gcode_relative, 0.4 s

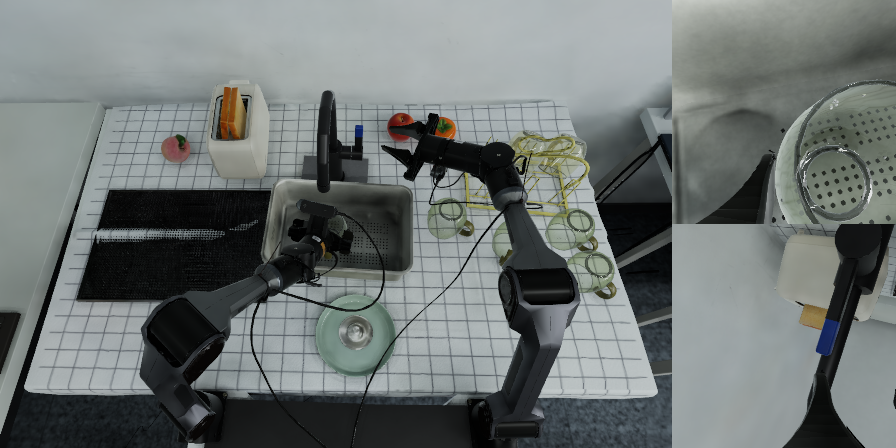R 534 -90 243, 46 84 -29, -87 38 -31, 39. L 399 50 76, 65 -18 -74, -25 -97 2, 89. Camera 9 -1 937, 42 3 -91, 3 -100 -2

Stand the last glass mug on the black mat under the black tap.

T1 G91 G1 X3.0 Y1.3 Z-0.4 A0.9 B0.5 C-0.3 S38.5
T2 G91 G1 X0.8 Y1.3 Z-2.8 A0.0 B0.0 C0.0 S48.3
